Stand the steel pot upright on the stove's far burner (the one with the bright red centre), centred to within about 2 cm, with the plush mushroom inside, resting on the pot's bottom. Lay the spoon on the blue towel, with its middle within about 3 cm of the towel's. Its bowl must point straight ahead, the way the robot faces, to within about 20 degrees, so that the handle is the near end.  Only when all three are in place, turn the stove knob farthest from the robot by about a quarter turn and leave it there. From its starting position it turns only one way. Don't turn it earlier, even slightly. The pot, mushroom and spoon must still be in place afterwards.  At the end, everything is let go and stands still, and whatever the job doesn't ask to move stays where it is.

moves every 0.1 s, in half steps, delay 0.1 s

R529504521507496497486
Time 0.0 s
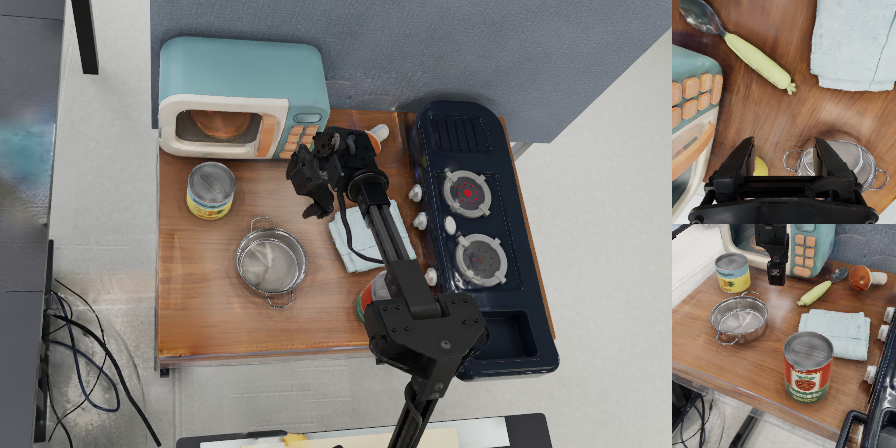C562 R535703353488599508546513412056

R562510540512492493486
R601512539517488492492
R639512532521488490500
R643516544521492490500
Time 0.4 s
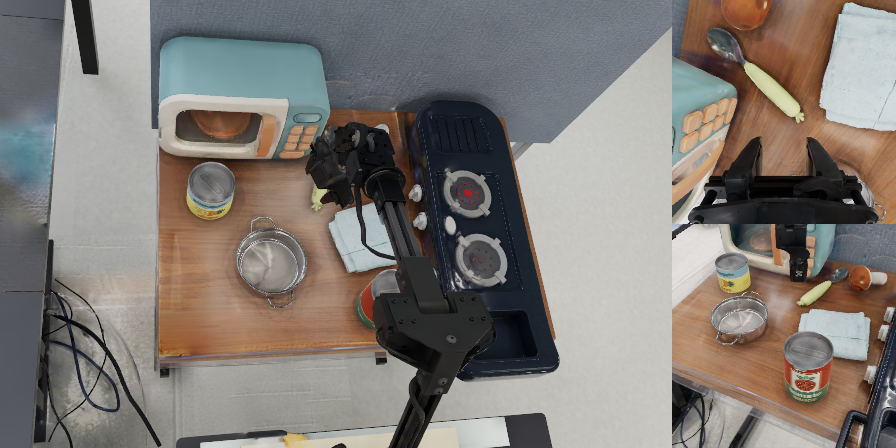C562 R545704359489598518555521419042

R638520560519494489500
R596520588518492487500
R562518611516490486500
R531528600510488488500
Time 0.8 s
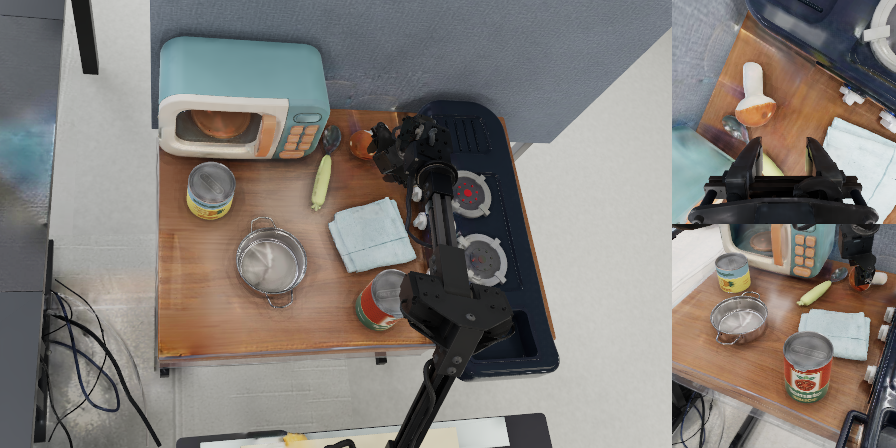C562 R566705374495594534562529427042

R507540583506488490500
R502532542500492496500
R501524510
R501510498
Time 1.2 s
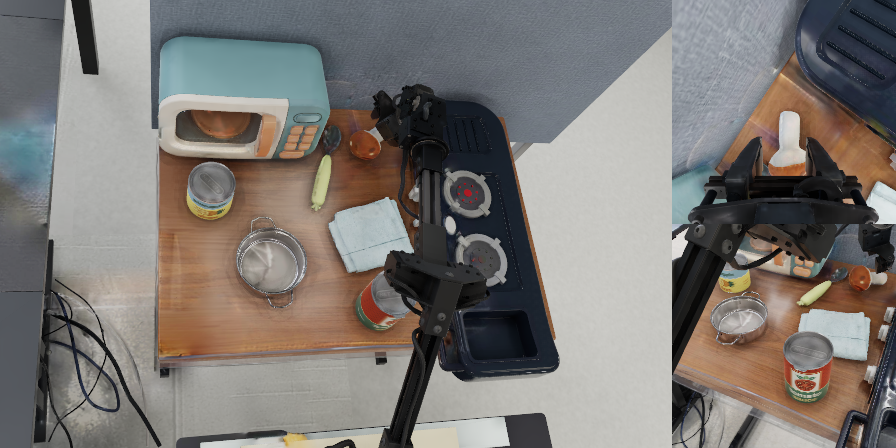C562 R568708389498592540567531432042

R506504499
R504504498
R507504497
R506504499
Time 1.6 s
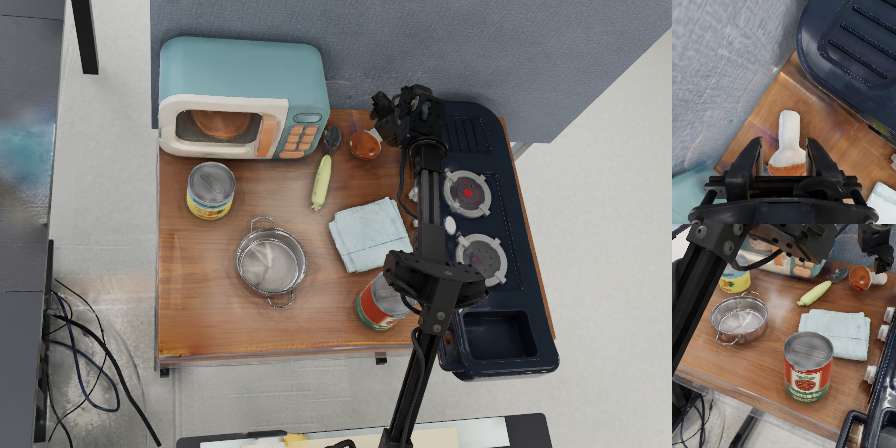C562 R568709389498592539567530433042

R506504499
R503504499
hold
hold
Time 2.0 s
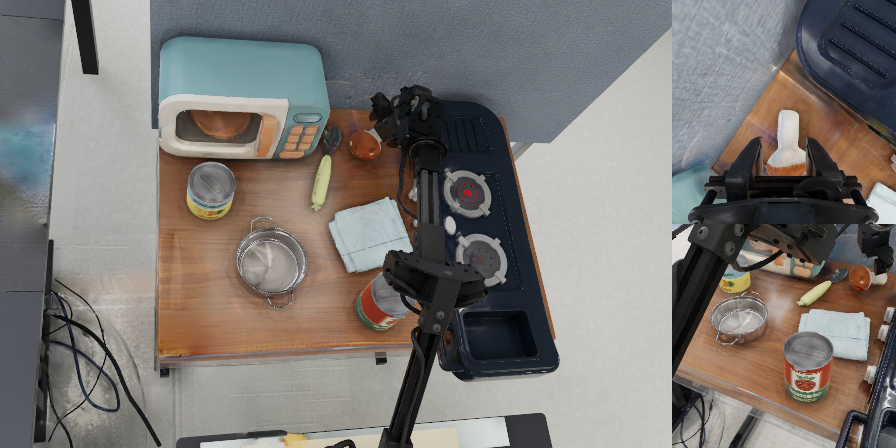C562 R568710388498592539568530433042

hold
R506518509502502501500
R513538518
R511548519502500501500
R509552515
R507540512
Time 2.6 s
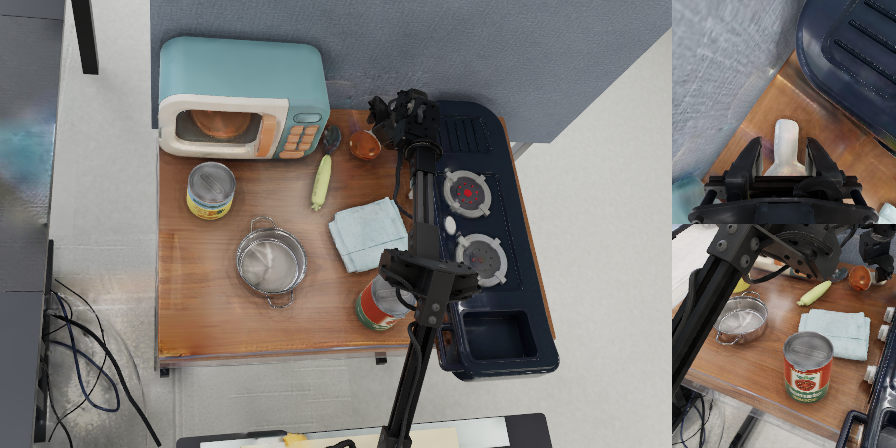C562 R569716391498593538569529433042

R502530511
R505516508502500501460
R502506504502500501460
R503500502502502501472
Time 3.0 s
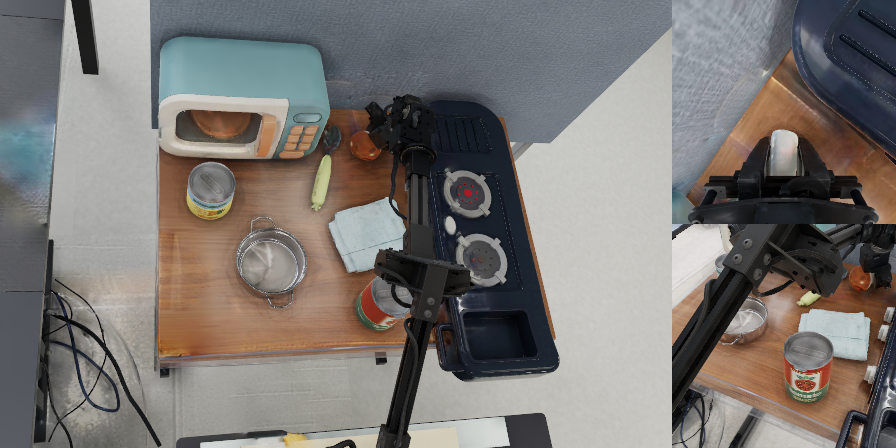C562 R569721392498593537569529433022

R503500502503502499484
R503500502503502499484
R502498501502502501485
R503478495
